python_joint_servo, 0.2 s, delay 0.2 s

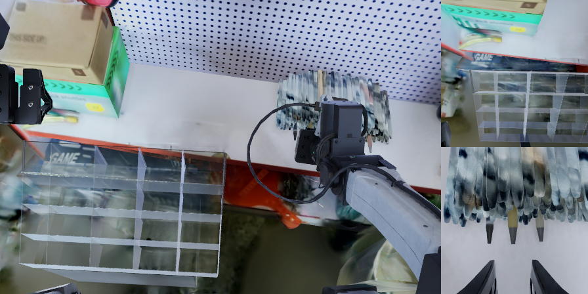R joints 3 78 36 -7 8 9, 346 -232 70, 65 -10 -75, -15 -99 0, 27. L joints 13 77 98 -84 7 12, 272 274 303, 47 -1 -88, -1 -100 1, 98. Camera -2 1 701, 46 -4 -89, -1 -100 4
right.servo_j([0.057, 1.368, 0.629, -0.123, 0.131, 0.158])
right.gripper.move(0.027)
left.servo_j([0.232, 1.339, 1.711, -1.468, 0.120, 0.209])
left.gripper.move(0.098)

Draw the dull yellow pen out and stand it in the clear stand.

right.servo_j([0.054, 1.424, 0.635, -0.067, 0.130, 0.155])
right.gripper.move(0.026)
